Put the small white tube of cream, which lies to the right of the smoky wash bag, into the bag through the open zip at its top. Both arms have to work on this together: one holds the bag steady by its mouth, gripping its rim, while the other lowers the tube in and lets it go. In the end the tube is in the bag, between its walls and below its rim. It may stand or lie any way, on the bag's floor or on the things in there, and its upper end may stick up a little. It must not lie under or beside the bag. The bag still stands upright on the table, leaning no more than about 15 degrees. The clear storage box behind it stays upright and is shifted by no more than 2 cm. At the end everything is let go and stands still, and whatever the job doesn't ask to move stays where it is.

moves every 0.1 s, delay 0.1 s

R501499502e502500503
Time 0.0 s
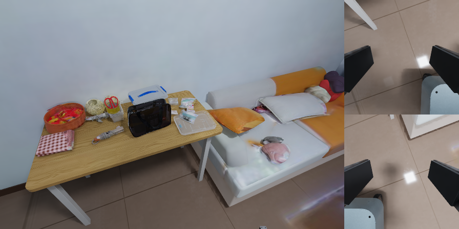C538 R596738309498591541600502500087e605644193 L397741291499591540600500503088e394640176 E500540

R502492513500497500500e505502511 L501501497
R507485522499493500500e511502521 L501501497
R512477531499490500500e517502531 L500501498
R516468539498487500500e523501539
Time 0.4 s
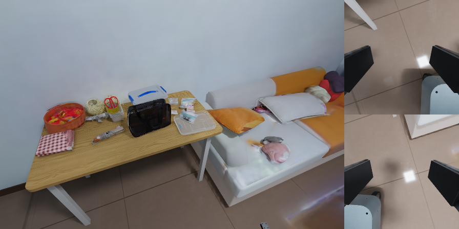C538 R598737312495592538600502506088e607644196 L397741291499591540600500503088e394640176 E500540

R519459544498485500500e527498546
R520449546500482501500e530494549
R520440545501479501500e532489551
R521432543501478502500e533484552
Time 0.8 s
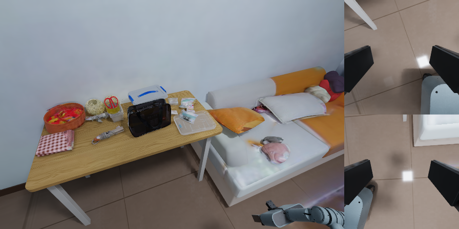C538 R607718329485594531594504535088e621642217 L397741291499591540600500503088e394640176 E500540

R520423540502477503500e533480552
R520419532504476502500e533476547
R519416526506476503500e532473543
R517418518506477503500e529472538
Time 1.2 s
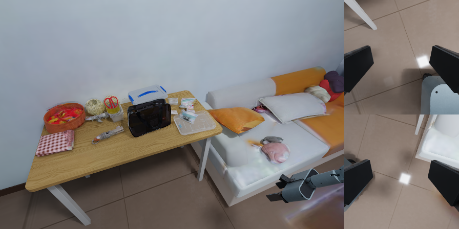C538 R616686342470592524574506567088e635633237 L397741291499591540600500503088e394640176 E500540

R516423511506479502500e526472532
R513430507506481502500e522474527
R510443502506484502500e517478520
R506458501505489502500e511484513
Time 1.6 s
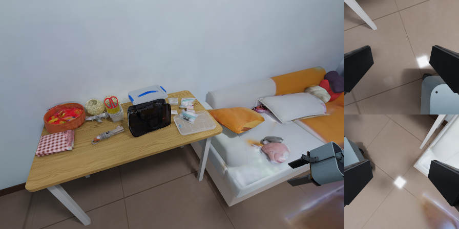C538 R622658344460589520551504586088e645622249 L397741291499591540600500503088e394640176 E500540

R503474501503494501500e506490509
R500490503e501497504
R498498503
R497499503
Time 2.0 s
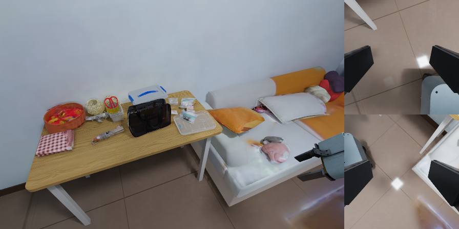C538 R625646344456588519541501591088e649618253 L397741291499591540600500503088e394640177 E500540

R497499503
R497499502
R498499501
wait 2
L506500504500501499500e501502504
L523497518500503496500e504506514
L547492534501506493500e507510528
L569483553503510490500e511514543
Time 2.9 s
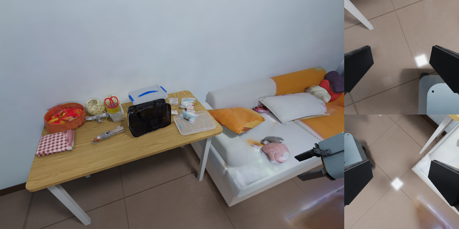C538 R625646344456588519541501591088e649618253 L404741295504592540600496500088e395641181 E500540

L590473565504515487500e514514557
L604458573505519486500e516512569
L616441575506523486500e519507579
L623424571508527486500e521500586
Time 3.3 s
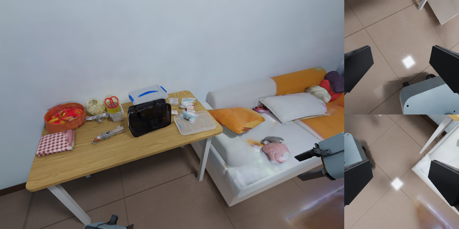C538 R625646344456588519541501591088e649618253 L437731318527587540596480479088e400646201 E500540

L626409561510530487500e522491590
L622398547511533489500e522481591
L614394529513535492500e523471589
L602393514514535495500e523463584
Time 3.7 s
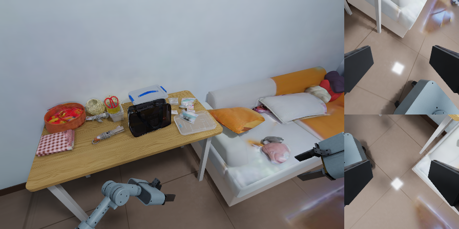C538 R625646344456588519541501591088e649618253 L496689343562573528566470432088e410641242 E500540

L585401499514534497500e522457575
L569411489514533499500e520453566
L555423481513530501500e519452557
L541438479511525502500e516455545
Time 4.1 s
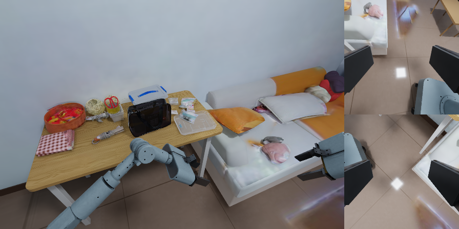C538 R625646344456588519541501591088e649618253 L531650341574567506522485404088e418624272 E500540

L529452480509520503500e514461535
L518466486507514503500e510471523
L510481492504508501500e505483513
L503494497502503500500e501494504
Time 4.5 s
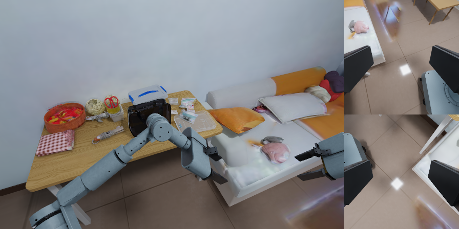C538 R625646344456588519541501591088e649618253 L542632334571570495497496400088e423609286 E500540

hold
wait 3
B505499503
B510499507
B515498510
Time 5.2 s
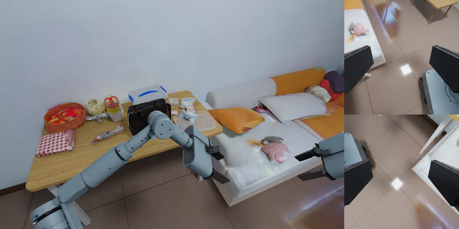C538 R625646344456588519541501591088e649618253 L543630333571570494494498400088e424607287 E500540

B518498512
B519497513
B520497514
B520497514
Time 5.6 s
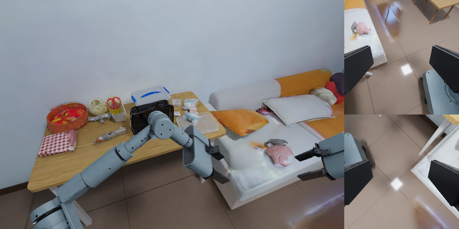C540 R626648344457588520542501591088e649620253 L544632334571570493492498400088e424609290 E500540

B520497514
B520497514
B519497514
B519497514
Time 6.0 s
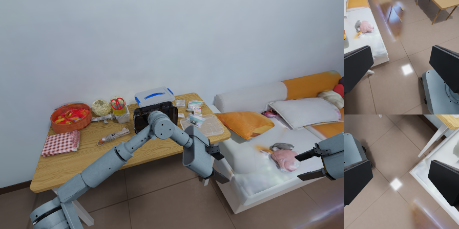C540 R627650342457588520542501591088e650621250 L545634331571570493492498400088e425611287 E500540

B519497514
B519497514
B520497514
B520497514
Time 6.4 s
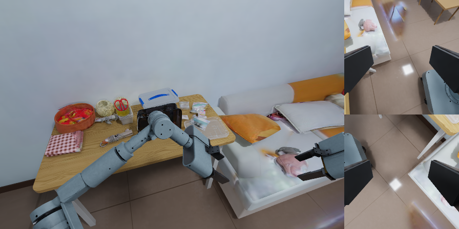C541 R629651340456588519542501591088e652622249 L547635330571570493493498400088e427612284 E500540

B520497514
B519497514
B519497514
B519497514
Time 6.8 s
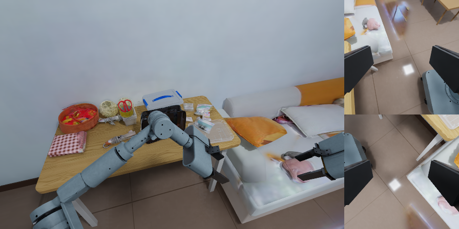C540 R628648342456588520542501591088e652620250 L546632331571570493493498400088e426609286 E500540

B519497514
B520496514
B520496514
B520496514
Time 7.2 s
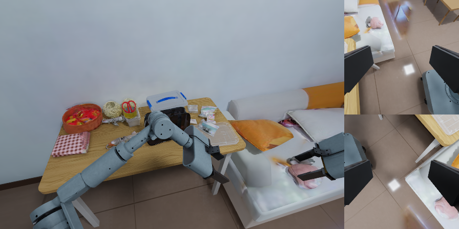C540 R625650342456588519542501591088e649622251 L543634331571570493493498400088e424611286 E500540

B519497514
B519497514
B519497514
B519497514
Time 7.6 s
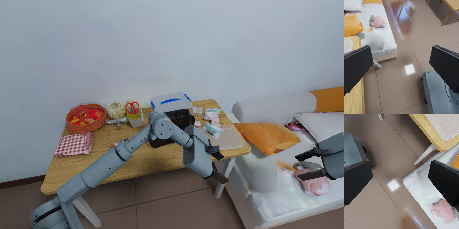C539 R626648343456588519541501591088e650619252 L544631332571570493493498400088e425609287 E500540

B520497514
B520498514
B520498514
B520498514
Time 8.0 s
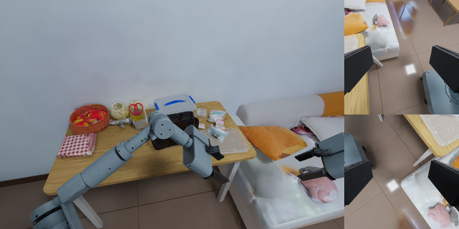C540 R629646343456588519541501591088e654617251 L547630331571570494494498400088e428607284 E500540

B519498514
B519498514
B519499514
B520499514
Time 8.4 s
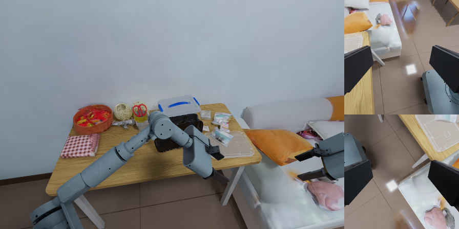C539 R626646344457588520542501591088e649618252 L544630333571570493493498400088e424608289 E500540

B520499514
B520499514
B520498514
B520498514
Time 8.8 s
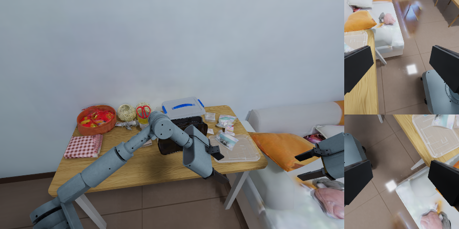C540 R622649343456588519541501591088e645621251 L540633332571570493493498400088e420610286 E500540

B520498514
B520499514
B520499514
B519499514
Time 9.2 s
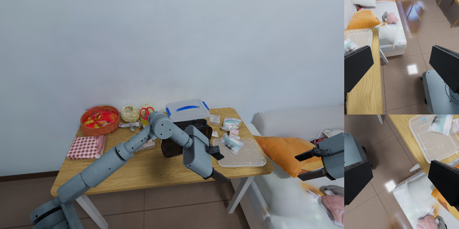C540 R624652343456588519541501591088e649624251 L542636331571570494494498400088e423614285 E500540

B519499514
B519498514
B520498514
B520498514
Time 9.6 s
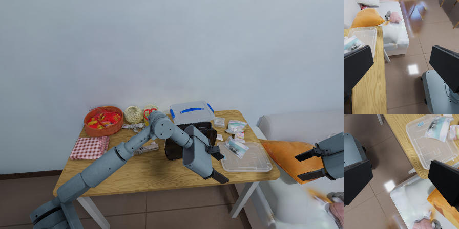C540 R626649343456588519541501591088e650621252 L544633332571570494493498400088e425611287 E500540

B520499514
B520499514
B520499514
B520498514
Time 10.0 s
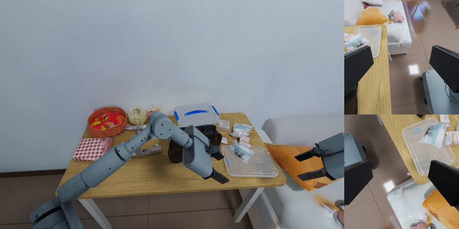C540 R628652344456588519541501591088e652623253 L546636333571570494493498400088e427613287 E500540

B520498514
B520498514
B520499514
B520499514
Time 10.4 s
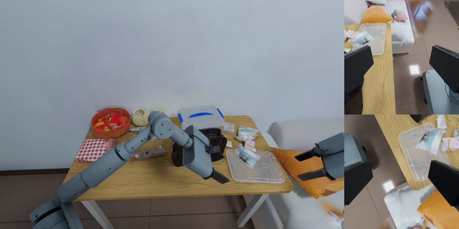C540 R626650343457588520542501591088e649622251 L544634332571570493492498400088e424611288 E500540

B519499514
B519498514
B519498514
B520498514
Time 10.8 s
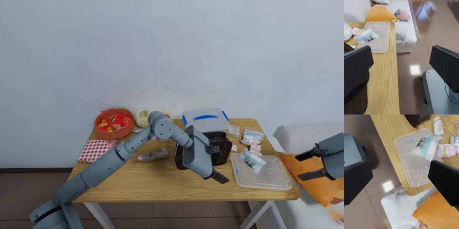C540 R629650343456588519541501591088e654622252 L547634332571570494493498400088e428612286 E500540

B520498514
B520498513
B520499514
B520499514
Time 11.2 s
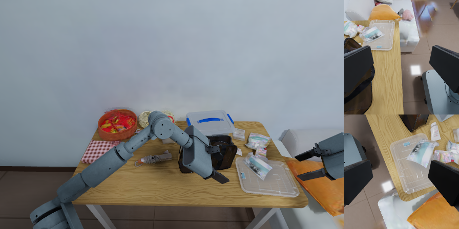C540 R625648342456588519542501591088e648619251 L543632331571570493493498400088e423609286 E500540

B520499514
B520498514
B520498514
B520498514
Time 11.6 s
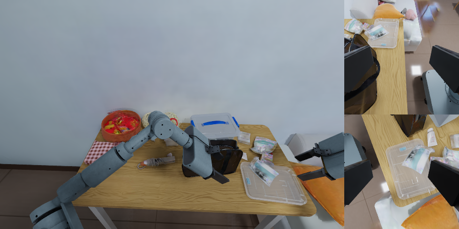C540 R626649342456588520542501591088e649621250 L543633331571570493493498400088e424610287 E500540

B520498514
B520498514
B520498514
B520498514
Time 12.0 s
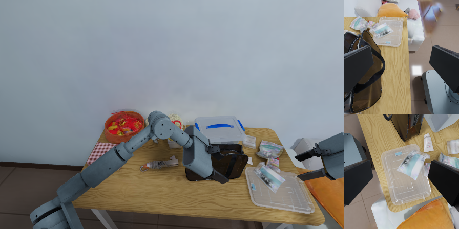C539 R631646345456588519542501591088e655618254 L549630335571570493493498400088e429608289 E500540

B520499514
B520499514
B520499514
B519498514
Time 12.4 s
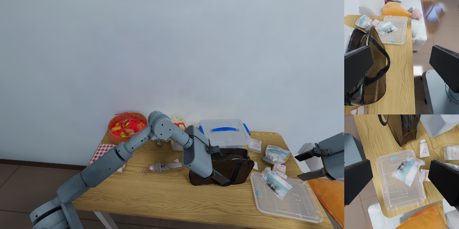C540 R627645341457588520542501591088e650617250 L545629331571570493492498400088e425607286 E500540

B519498514
B519498514
B520498514
B520498514
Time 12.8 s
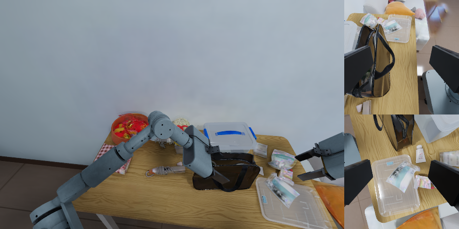C539 R627648343457588520542501591088e650619251 L545631332571570493493498400088e425609288 E500540

B520498514
B520498514
B520498514
B520498514
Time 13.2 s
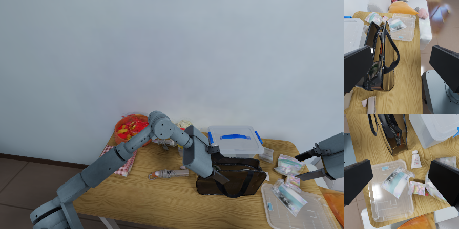C539 R627648347456588519541501591088e651620255 L545632336571570493493498400088e425609290 E500540

B520498514
B520498514
B520498514
B520498514
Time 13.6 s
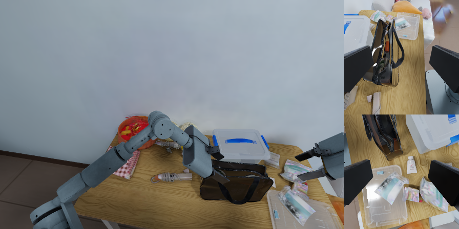C540 R624647347456588519542501591088e648619255 L542631336571570493493498400088e422608291 E500540

B520498514
B515499510
B510500506
B505500503
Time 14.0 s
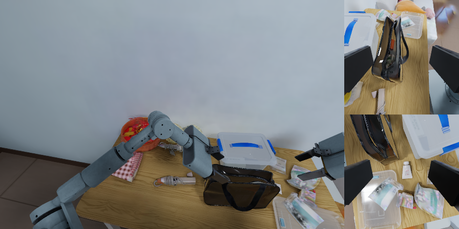C539 R627649343456588519542501591088e651620252 L545633332571570493493498400088e426610287 E500540

hold
hold
hold
R499507501500500500460 L502502500500500500463
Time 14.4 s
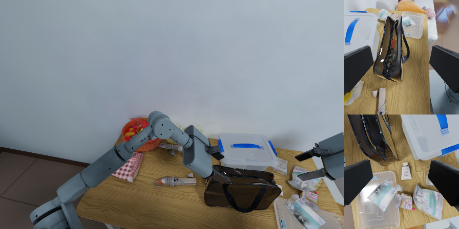C540 R628648348456588519540501592088e653620257 L546632336571570494495498400088e427609289 E500540

R498512502501499500460 L503504499500500500463
R498513502501499500472 L503505499500500500480
R498514502501500500490 L503506499
R498514502501499499495 L503505499
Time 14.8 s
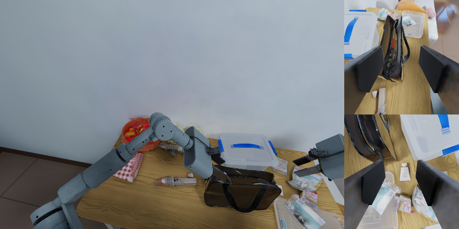C540 R627651349456588520540499592048e652621256 L546633336571570495495498400054e427610289 E500540

R498514502 L503505499
R497514502e491507499 L503506499
R497514502501499500500e490508499 L503506499e500497503
R497514502 L503505499e499497503
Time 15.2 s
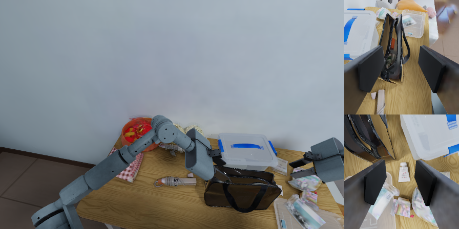C540 R626658351457588521539497592044e650623255 L548636336571570495495498400052e428610288 E500540

R498514502 L503505500
R498514502501500500500 L503505500
R498514502 L503505500
R498514501500499500500 L503505499500501500500
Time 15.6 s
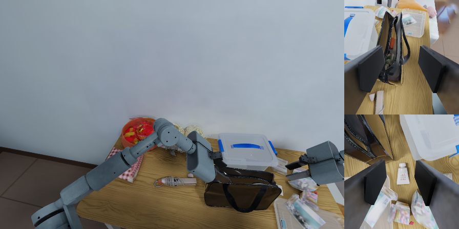C540 R625663352457587522538496592044e648625254 L549638335571570494495497400052e428610288 E500540

R497513502501499500500 L503505499
R498513502 L503505499
R498514501501499500500 L503505499
R498514502e491506500 L503505500
